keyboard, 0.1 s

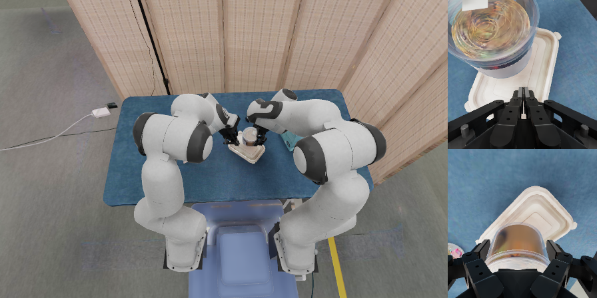R 127 1046 641, -36 93 -4, 8 -2 -100, 76. L 39 1087 637, 47 86 -19, -38 0 -92, 1. Camera 1179, -2 88 48, 100 2 0

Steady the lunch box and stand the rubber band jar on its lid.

R> a1 f5 s3 e1 x40 L> x1
